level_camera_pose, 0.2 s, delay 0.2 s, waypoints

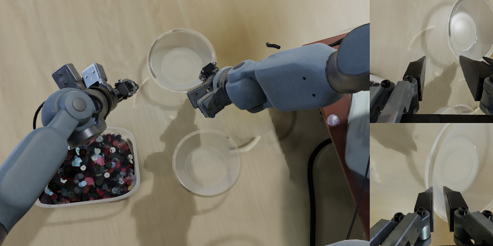R 44 1364 488, -29 88 37, -52 -47 72, 13. L -126 1281 433, 29 85 44, 79 -47 40, 39. Camera 1428, 0 96 27, 100 0 0
R511841372471588537448453572013 L469820358529585544579453540039

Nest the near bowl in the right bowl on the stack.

R511841372470588537448453571015 L468820358529585544579453539041
